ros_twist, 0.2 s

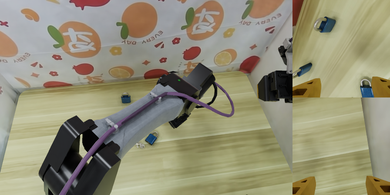R 265 -319 248, 41 -6 -91, -15 -99 0, 54. L 328 -66 108, 44 2 -90, -76 -52 -39, 54. Camera 1 39 695, 54 -6 -84, -11 -99 0

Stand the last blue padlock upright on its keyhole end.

right_twist: {linear: {x: 0.000, y: 0.000, z: 0.000}, angular: {x: 0.00, y: 0.00, z: 0.00}}
right_gripper: {position: 0.055}
left_twist: {linear: {x: -0.068, y: 0.075, z: -0.127}, angular: {x: 0.26, y: 1.95, z: 1.05}}
left_gripper: {position: 0.055}
